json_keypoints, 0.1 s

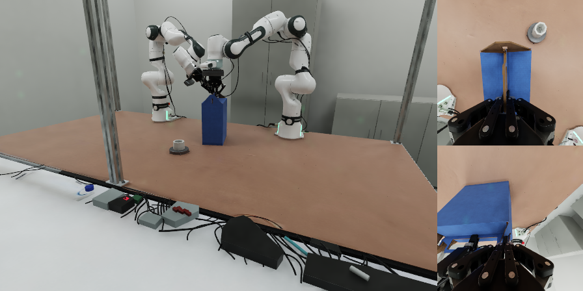R 182 49 288, -16 65 -74, -97 -23 0, 0. L 271 109 265, 1 0 -100, 31 -95 0, 6. Camera 1665 804 487, -85 -41 -32, -43 90 0
{"right": {"points": [200.4, -28.8, 376.8, 191.4, 51.8, 287.8, 171.6, 47.1, 287.9]}, "left": {"points": [269.6, 108.8, 385.2, 274.5, 96.9, 265.2, 266.5, 121.4, 265.2]}}

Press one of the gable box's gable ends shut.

{"right": {"points": [203.6, -30.8, 377.9, 195.7, 49.9, 289.0, 176.1, 45.4, 288.9]}, "left": {"points": [269.8, 108.8, 385.2, 274.4, 97.4, 265.2, 266.7, 120.8, 265.2]}}
